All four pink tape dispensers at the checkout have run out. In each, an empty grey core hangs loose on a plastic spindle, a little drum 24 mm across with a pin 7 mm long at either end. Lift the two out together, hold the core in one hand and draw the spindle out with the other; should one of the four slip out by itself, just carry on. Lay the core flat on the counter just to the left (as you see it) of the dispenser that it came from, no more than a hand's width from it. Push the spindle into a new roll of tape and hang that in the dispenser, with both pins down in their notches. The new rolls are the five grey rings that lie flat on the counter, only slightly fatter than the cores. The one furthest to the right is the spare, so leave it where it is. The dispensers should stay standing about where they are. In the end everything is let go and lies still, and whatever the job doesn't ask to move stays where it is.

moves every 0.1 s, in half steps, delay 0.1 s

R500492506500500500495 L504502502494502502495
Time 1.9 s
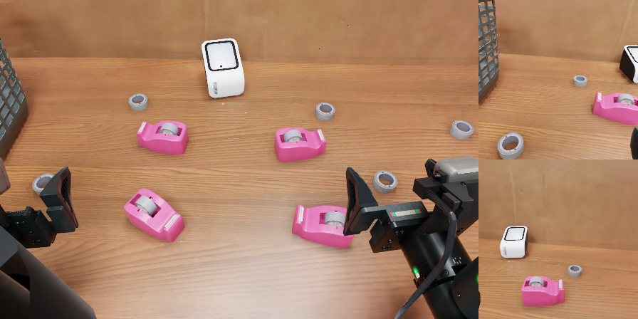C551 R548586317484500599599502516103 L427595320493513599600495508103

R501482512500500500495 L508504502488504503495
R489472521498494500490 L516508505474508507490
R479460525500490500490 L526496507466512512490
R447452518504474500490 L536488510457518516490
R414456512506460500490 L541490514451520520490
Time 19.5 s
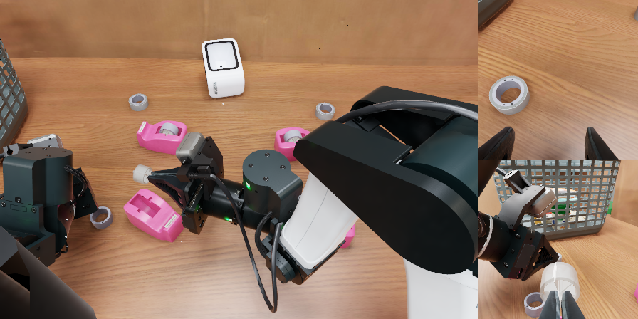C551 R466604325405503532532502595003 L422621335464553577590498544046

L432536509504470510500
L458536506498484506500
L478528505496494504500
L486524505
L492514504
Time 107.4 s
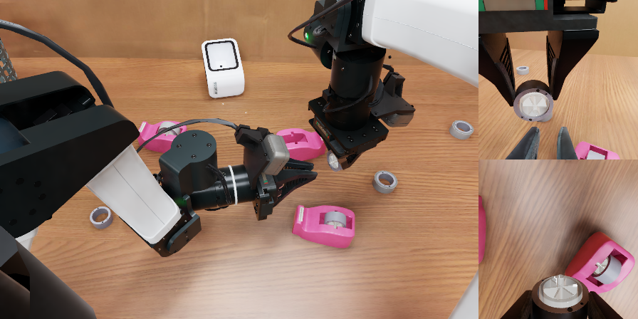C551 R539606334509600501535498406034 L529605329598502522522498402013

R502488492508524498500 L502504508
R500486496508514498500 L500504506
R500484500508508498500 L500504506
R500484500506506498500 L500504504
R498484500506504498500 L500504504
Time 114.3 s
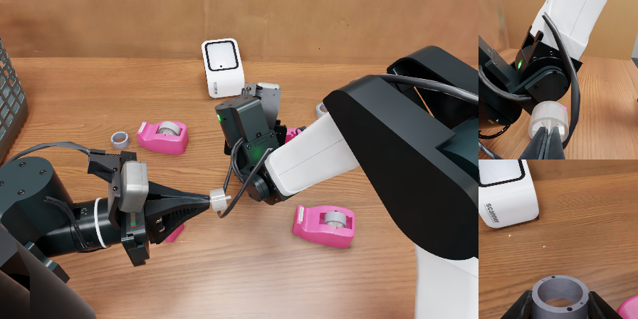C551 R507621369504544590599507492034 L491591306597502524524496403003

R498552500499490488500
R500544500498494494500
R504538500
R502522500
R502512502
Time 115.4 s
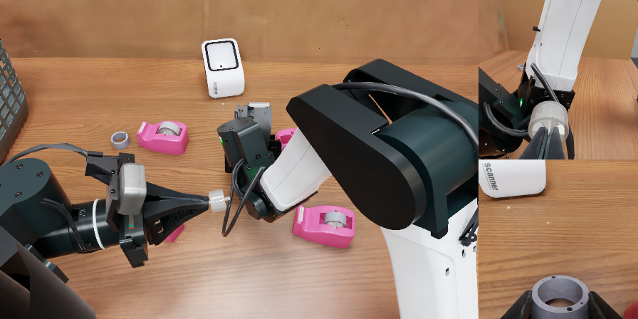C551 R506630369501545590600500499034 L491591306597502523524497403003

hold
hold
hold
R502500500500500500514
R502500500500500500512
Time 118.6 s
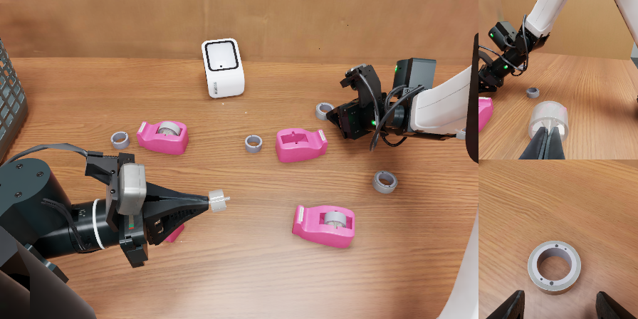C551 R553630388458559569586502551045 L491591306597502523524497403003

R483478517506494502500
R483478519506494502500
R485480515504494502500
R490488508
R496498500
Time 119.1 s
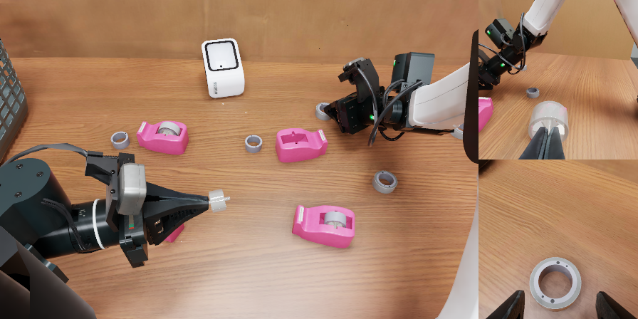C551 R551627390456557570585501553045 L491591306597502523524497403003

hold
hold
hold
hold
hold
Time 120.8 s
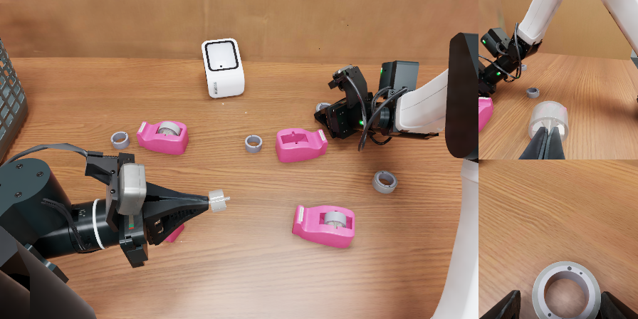C551 R548634392454557568583501555051 L491591306597502523524497403003

R504498508
R504498506
R506498506
R506498506
R504500504
R504500504
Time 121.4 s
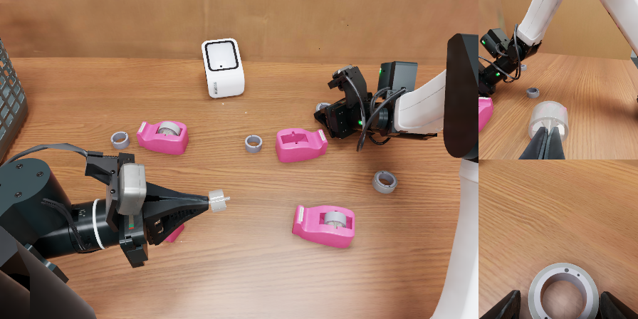C551 R548634393455557569584501554051 L491591306597502523524497403003

hold
hold
hold
hold
R500500500500498500495
R498500500500498500495
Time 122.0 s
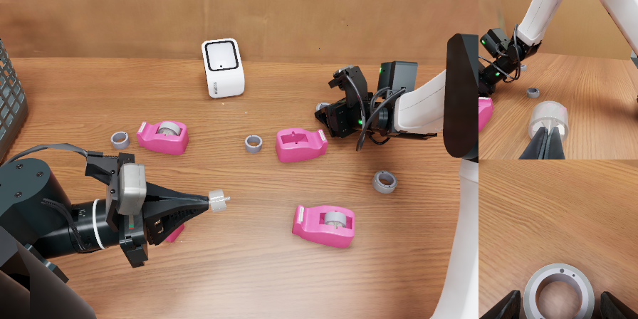C551 R548634393456557569585501553050 L491591306597502523524497403003

R498500498500498500490
R500502496500498500490
R498502496500498500490
R498502496500498500490
R500502496500500500495
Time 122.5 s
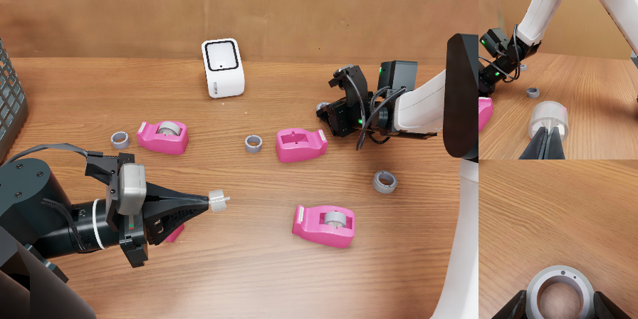C551 R549633393456557570585501553041 L491591306597502523524497403003

R500502496500500500495
R498488496500500500495
R498476496500500500505
R500448496
R500420496498500502500
R500396492496508504500
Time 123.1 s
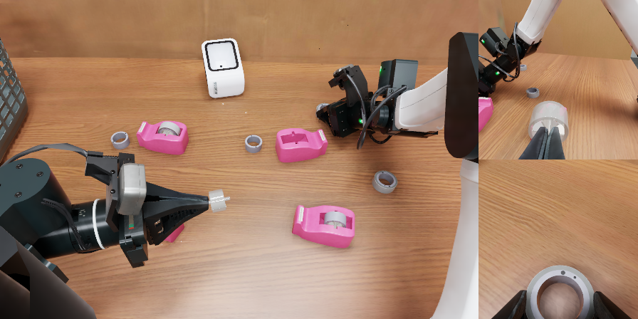C551 R548633392456559567585504553041 L491591306597502523524497403003

R500374496498514506500
R500378490490524508500
R499398482482532511500
R501424468471544515500
R504438460465552518500
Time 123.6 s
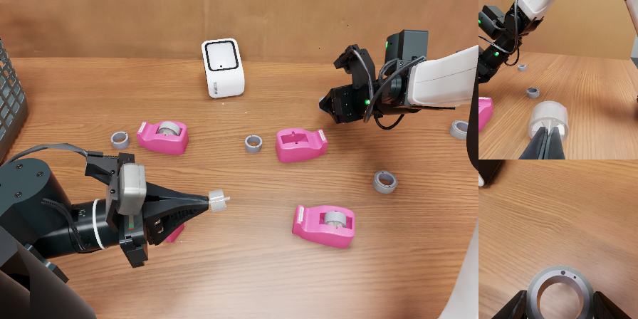C551 R547622385458568560589517543041 L491591306597502523524497403003

R506440452457560520500
R508440446453566522500
R507438444449570524500
R506434444449574524500
R503434442447578524500
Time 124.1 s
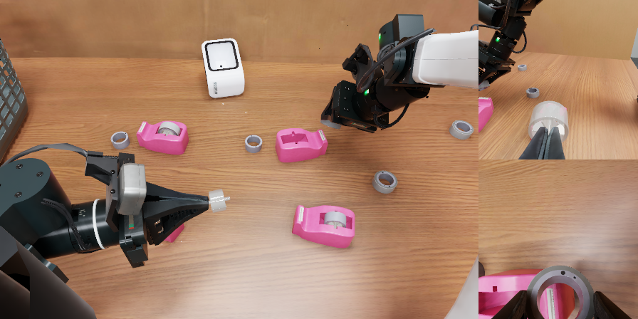C551 R545619369466585540592538498041 L491591306597502523524497403003

R501436440445578524500
R499440438445578524500 L506502506
R499442438445578524500 L514504509
R497446438445576524500 L539516528
R495446442447574524500 L566524545
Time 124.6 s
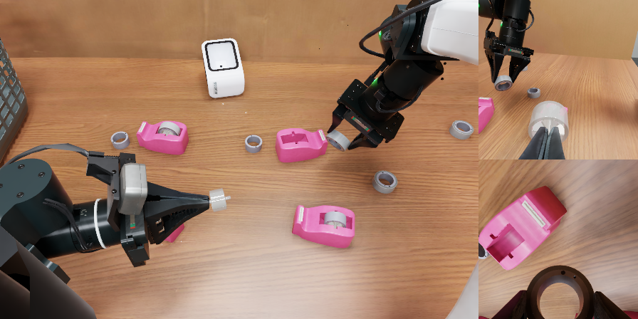C551 R544613351465593510573534440041 L491592306597501523523498403003

R496452446451570524500 L591530568
R498460448453566522500 L606532583
R496464454457560520500 L612534589500494500500
R494466458461554520500 L612534587500494500500
R496468466469544517500 L606528577502494498500
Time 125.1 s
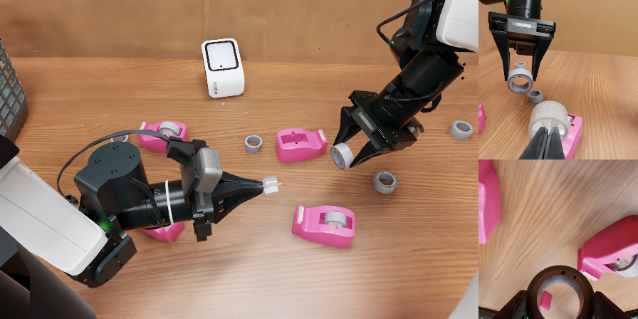C551 R542608338453588492539513409041 L511600319598503521521497402003

R497474470475538513500 L599524570502494498500
R493478478482524509500 L580518550
R489484478488514507500 L566512535
R487486483492508504500 L549508522
R485488485496504502500 L543508516
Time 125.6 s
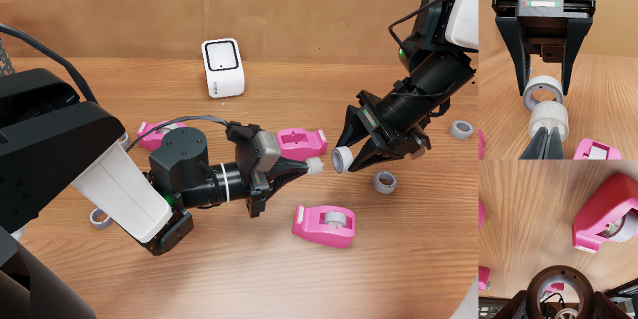C551 R541606335445583488523502403041 L527604329597502523523499403003

R489490484 L533506511
R489490484 L524508509
R493490484 L518508505
R495490484 L516510505
R495490484 L514510503
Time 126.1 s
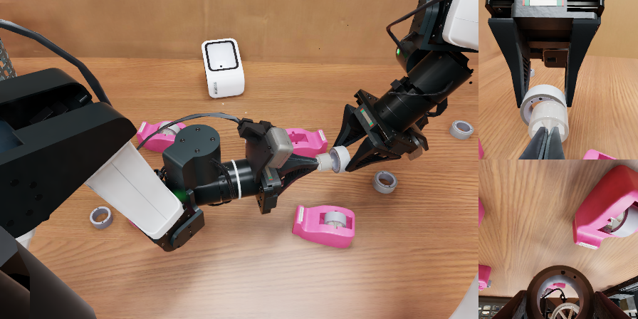C551 R540605335445582488522501402041 L530604331597502524524499403003

R495490484 L514510503
R497490488 L514508503
R498492492 L512506501
R500496494 L506502500
R500500496
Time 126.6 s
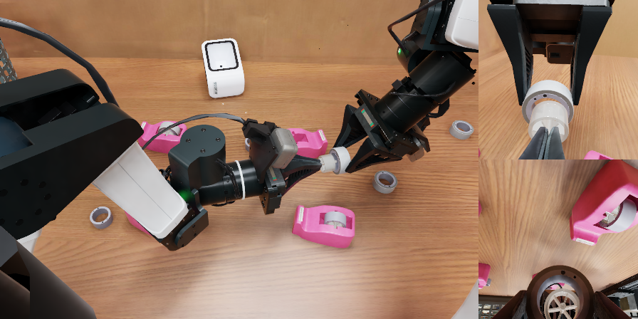C551 R539604333444582489521501402041 L532605331597502524524498403003

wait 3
L500502500
hold
hold
L500502500
hold
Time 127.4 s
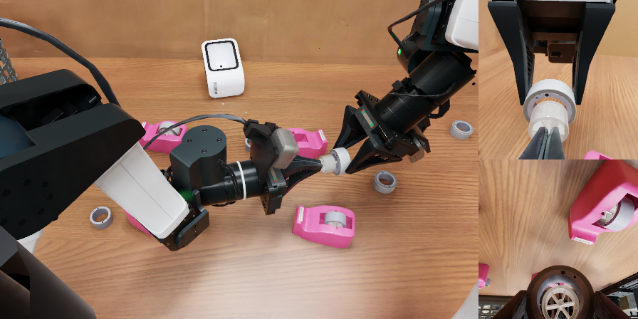C551 R539604333444582488521500402041 L532605331597503524524497403003

hold
hold
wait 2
R496500498500496500500
R490500496
R482500497500492500500
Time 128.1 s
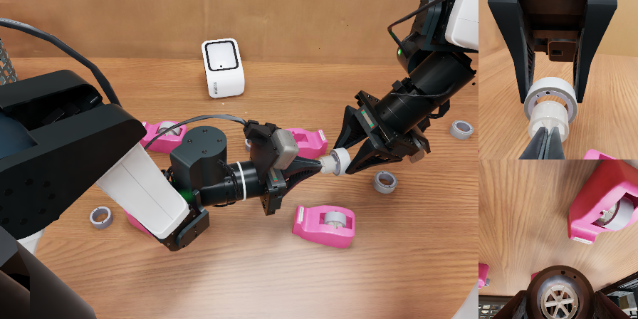C551 R539604333444582488521500402041 L532606331597503524524497403003

R476500497500490500500
R478500497502490500500
R482500499502492500500
R490500500
R496500502
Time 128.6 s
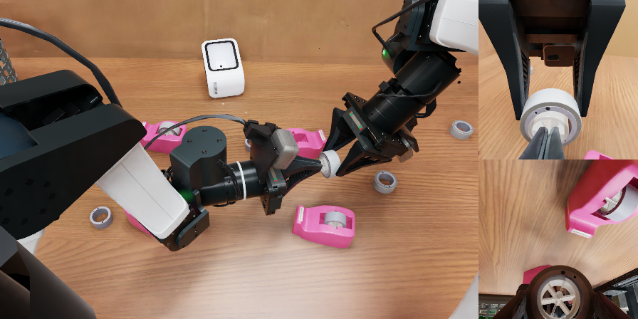C551 R535604331445582484527499404041 L532605331597503524524497403003

hold
hold
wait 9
R500500502502498498525
R500500502502498496525
R502502504505500484514
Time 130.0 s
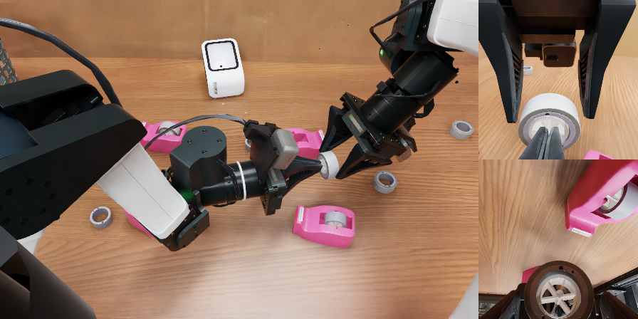C551 R534604331445582484527499404058 L532605331597503524524497403003

R504502504509502472500
R508502500512506453500
R512504493511510441500
R518510491509516432500
R526516491509520428500
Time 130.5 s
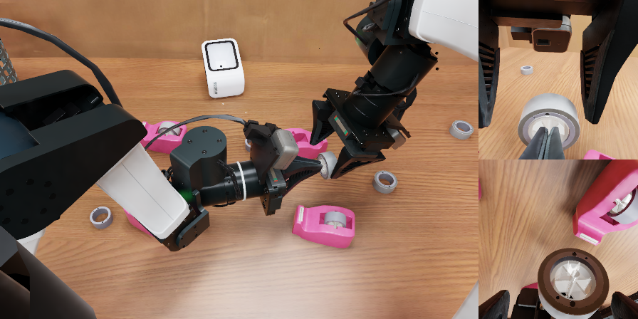C551 R531603332463592491531504405065 L532605331597503524524497403003

R532518495511522427500
R538516496513522429500
R538512500513520441500
R536508502512518453500
R534504502509516468500
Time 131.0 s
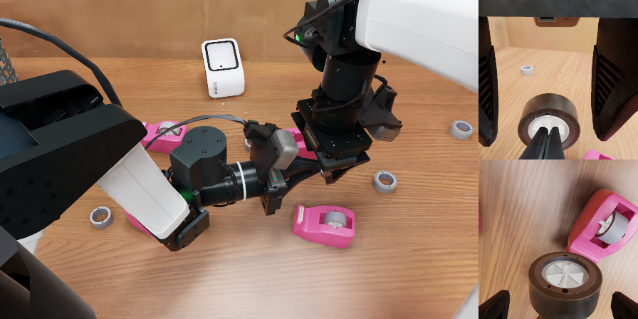C551 R531605331499600499528500404065 L532605331597503524524497403003

R528504501505512480500
R524504499503510486500
R520504497502508490500
R516504497500506492500
R516504495500506492500
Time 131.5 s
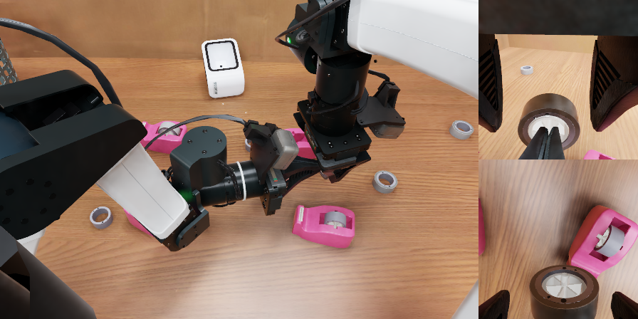C551 R533605332507600502524500403065 L532605331597503524524497403003

R512504495500504494500
R510504498
R506500500
hold
hold
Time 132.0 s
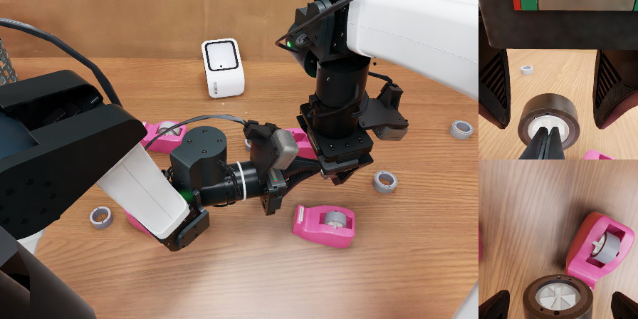C551 R535606331511599502523499403065 L532605331597503524524497403003

hold
R500500500500500500495
R500500500500500500495
R500500500500500500490
R500500500500500500490
R500500500500500500490
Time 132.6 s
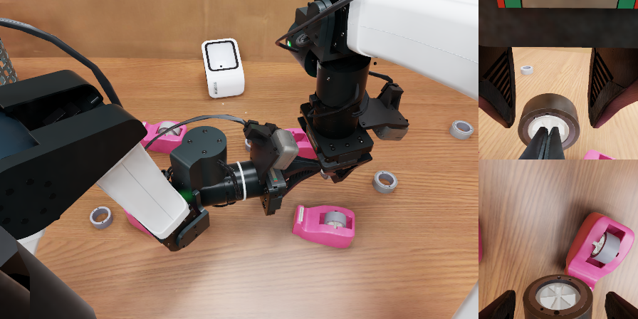C551 R535606331511599502523499403055 L532605331597503524524497403003

R500500500500500500490
R500500500500500500490
R500500500500500500490
R500500500500500500490
R500500500500500500495
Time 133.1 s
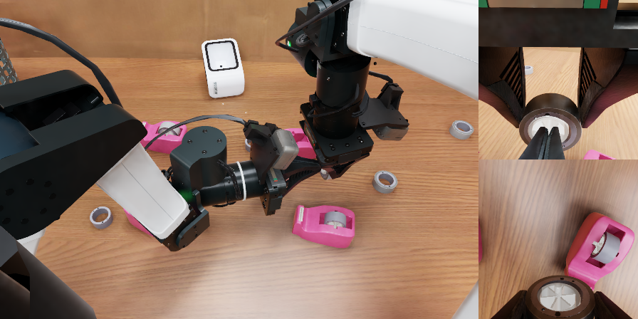C551 R535606331511599502523499403041 L532605331597503524524497403003

R500500500500500500495
R500500500500500500495
R500500500500500500505
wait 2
L500500500500500500514
L500500500500500500510
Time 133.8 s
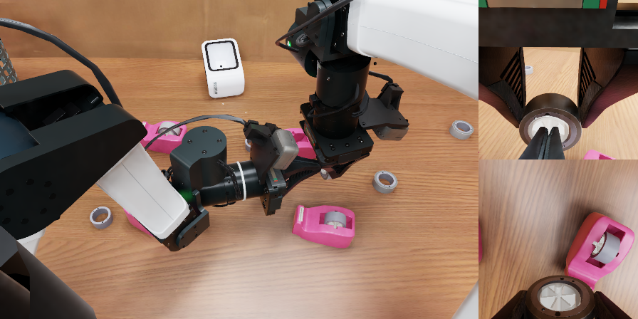C551 R535606331511599502523499403041 L532605331597503524524497403005

L500498500500500500505
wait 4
L492500498
L486500497
L470500491
L455500486
R496502510500488500500 L439498483
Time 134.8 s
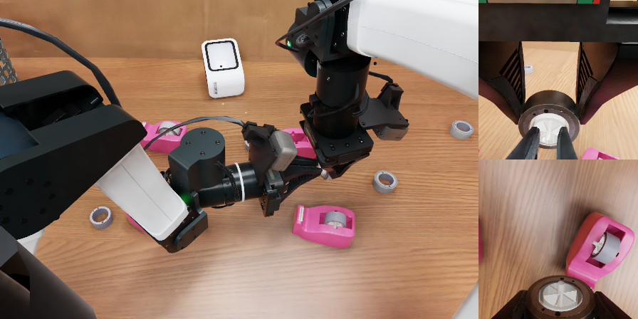C551 R535606331511599502523499403041 L530606330597503524524497403013

R495504518500476500500 L435492483
R490506536500454500500 L437492479
R484510553500436500500 L441496479
R477514573500416500500 L453498478
R474514583498404500500 L463498482
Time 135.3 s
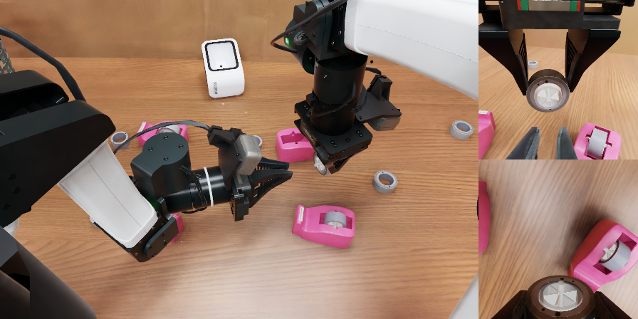C551 R533606335510599505541500409041 L519606329597503526526497403013

R474516589498392500500 L477496483
R474516591498386500500 L485496487
R472518589498384502500 L489496488
R468518588498382502500 L490496490
R470520581498390504500 L490496490
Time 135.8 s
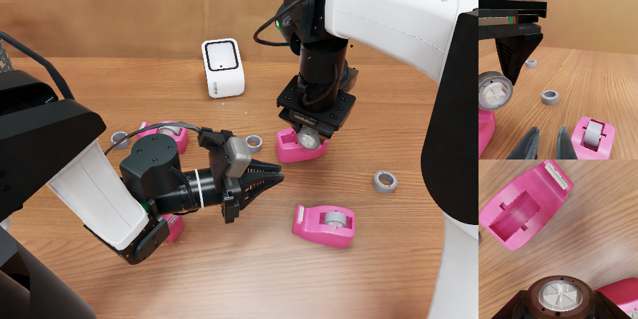C551 R530609351507599509587499450041 L517606328597503524524497403013

R471524577498396504500 L490496490
R477532565498412504500 L492496494
R480538555496426504500 L496498496
R486540539496448504500
R491540528498466506500
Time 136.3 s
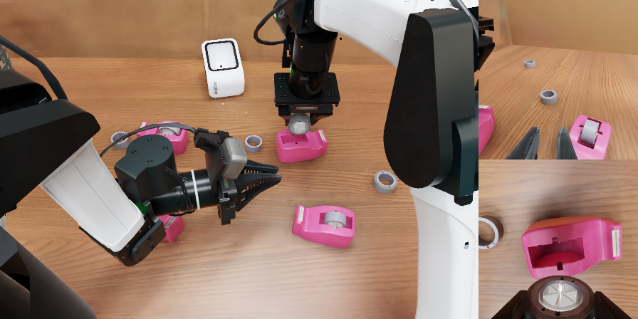C551 R527613362502600509600498501041 L515605327597503524524497403013

R493532520500478506500
R495532512498486506500
R494532502494490504500
R494532498492494504500
R494528498492494504500
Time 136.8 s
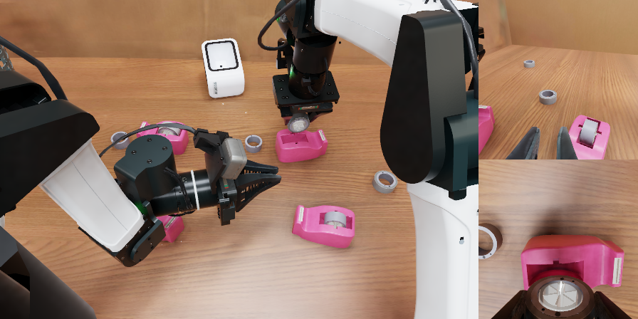C551 R528615365501599512599498511041 L515605327597503524524497403013

R494528498492496504500
R494528498492496504500
R494530498492496504500
R494526500494496504500
R496516500
R498506500
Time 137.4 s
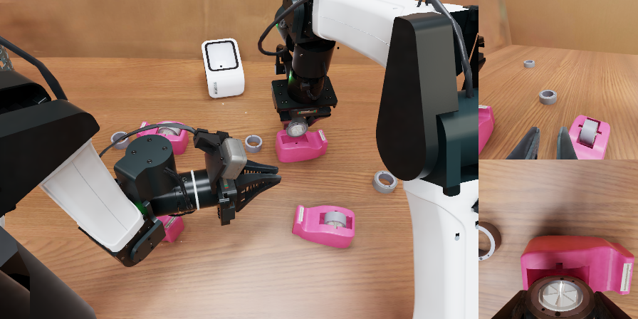C551 R527619365499600510599499513041 L515605327597503524524497403013

hold
hold
hold
R502504498
R502504498500498500500
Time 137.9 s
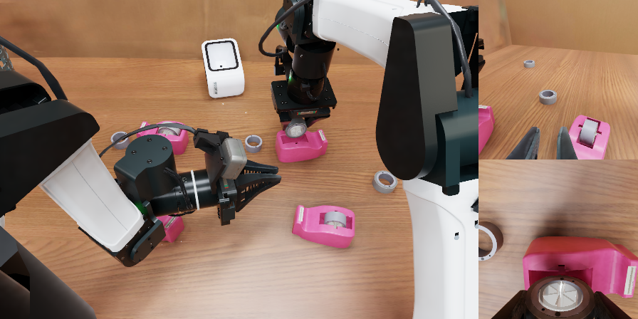C551 R527619365498600509599500513041 L515605327597503524524497403013

R504506498
R504508500500496500500
R502506500
R500506500
hold
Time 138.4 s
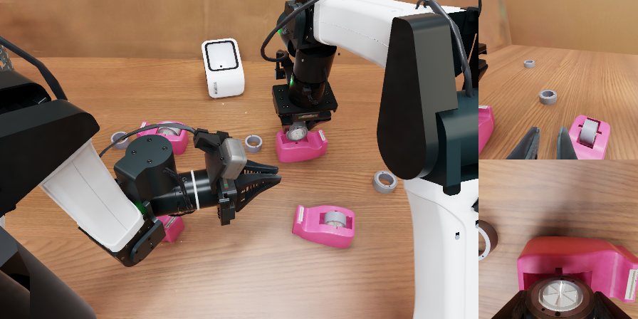C551 R527621365498600509599500515041 L515605327597503524524497403013

hold
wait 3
R500502500
R500508500
R500510500
R500514498
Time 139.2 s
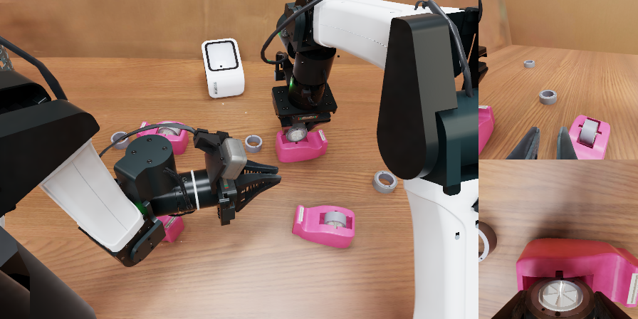C551 R527622365498600509599500515041 L515605327597503524524497403013

R500516500
R500516498
R500516498
R500512498
R500510500
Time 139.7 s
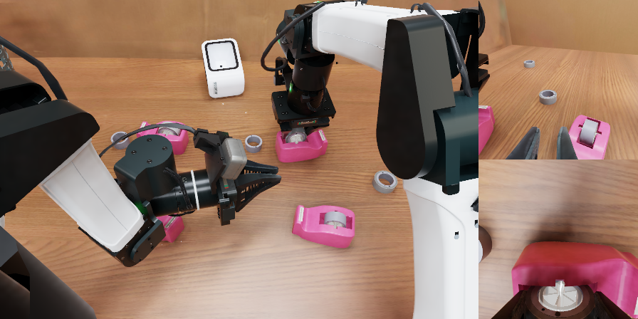C551 R527625365498600509599500515041 L515605327597503524524497403013

R500506500
R500504500
hold
hold
R500502500500498500514
R500502500500498500505
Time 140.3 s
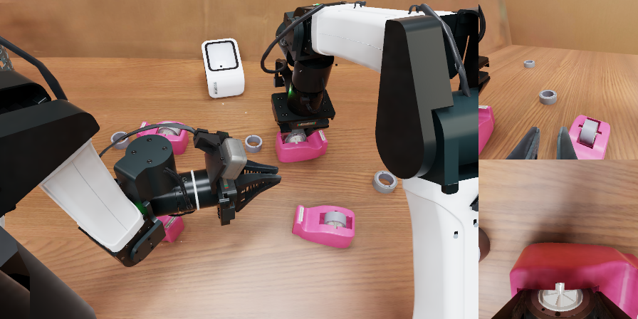C551 R527625365498600509599500515043 L515605327597503524524497403013

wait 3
R500498502
R498494504
R498488506
R498482508
R498468510
R496456510
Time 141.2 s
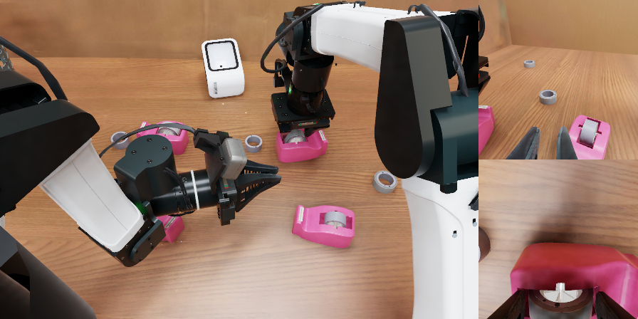C551 R527625365498600508599500516045 L515605327597503524524497403013

R497440512506500502500
R497428514508500502500
R497430514510500502500
R497434516510500502500
R497446514510500502500
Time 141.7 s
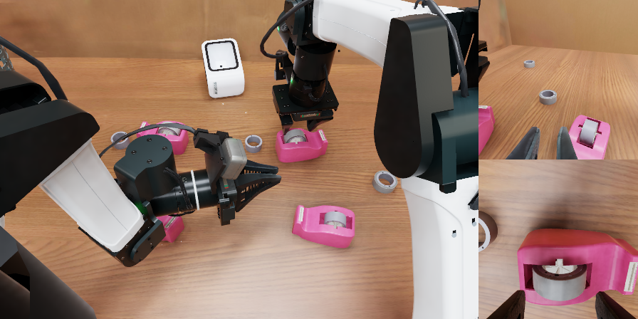C551 R528620364499600505599500516045 L515605327597503524524497403013

R495452518512500501500
R497460514512500501500
R497462514510500502500
R497462512510500502500
R497462512510500502500
R496466510510500502500
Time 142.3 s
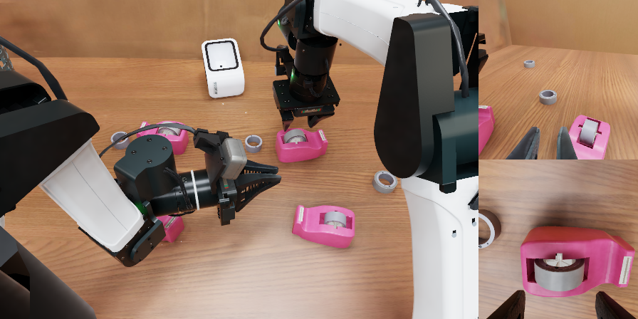C551 R528617364499600505599500516045 L515605327597503524524497403013

R498470508508500502500
R498474506506500502500
R498480504
R500490502
hold
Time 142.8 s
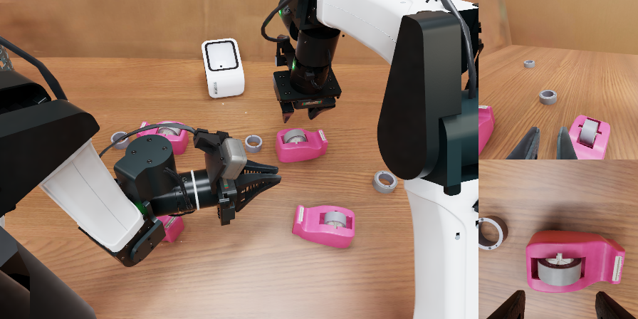C551 R527613365498600509599500516045 L515605327597503524524497403013

hold
hold
R500496498500500500495 L490500506
R500490498500500500495 L481500513
R503484484496504500500 L469500519500498500500
R507476470494508500500 L465500520
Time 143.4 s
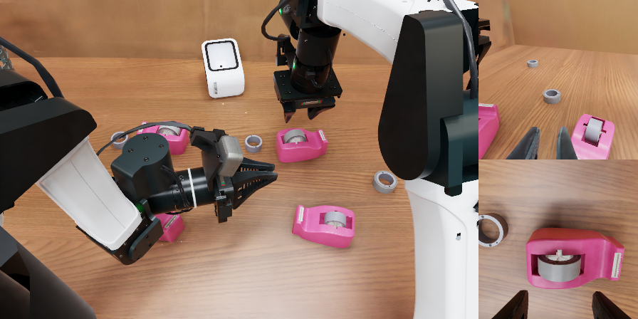C551 R527613364498600508599500516041 L513605329597503525525497403013

R513480437490516500500 L476498509
R520490407484524501500 L488498501
R526508371472532501500 L498500494
R530520355466538502500 L500502494
R531526348464542502500 L500502496
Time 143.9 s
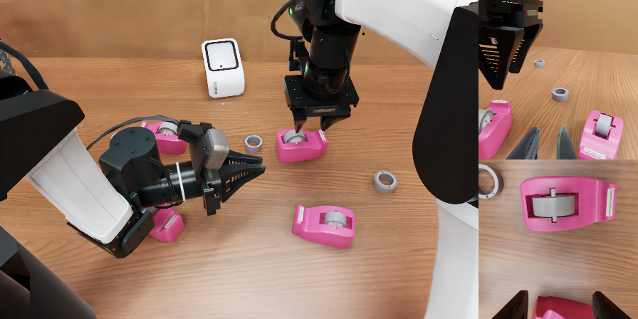C551 R531607349499600501600501507041 L509605331596502526526497404013

R531524352464542502500
R528528371468538501500
R523536389472534501500
R517548421478526499500
R512552449484520499500
